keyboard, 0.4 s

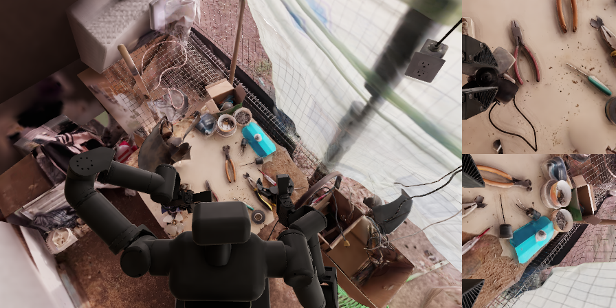R 197 1163 404, -12 60 79, 99 3 13, 108. L -135 1238 298, 27 95 15, 8 13 -99, 29. Camera 1354, 1 91 40, 100 -1 0

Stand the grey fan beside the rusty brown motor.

L> a6 f28 w4 k5 q1 l3 x16
